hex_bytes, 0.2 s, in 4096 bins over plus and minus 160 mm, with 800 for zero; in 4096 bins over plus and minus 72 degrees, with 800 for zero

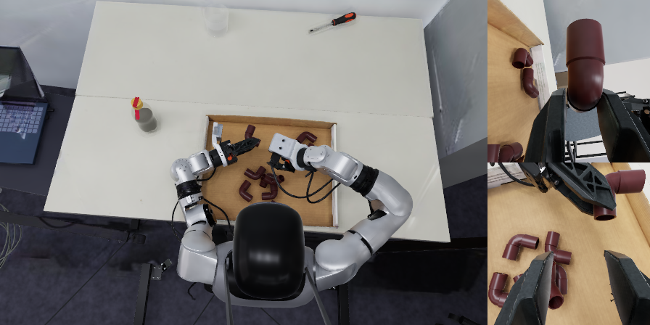R 92 854 304, -62 73 29, 36 -7 93, 37. L 45 884 354, 92 -2 40, 5 -99 -15, 21. Camera 1003, 2 95 32, 100 -2 0

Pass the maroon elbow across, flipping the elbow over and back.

8008008008008008008878078007FD800800800DF1
